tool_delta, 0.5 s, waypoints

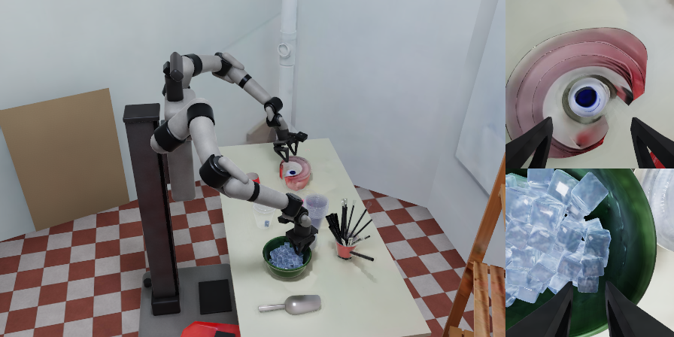R 171 1217 1258, -1 100 0, 79 1 61, 27. L 167 1159 1788, 31 93 -21, -56 0 -83, 66. Camera 1285, 0 56 83, 100 0 0

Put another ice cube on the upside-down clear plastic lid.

R492498513500499500501 L500500500500500500499
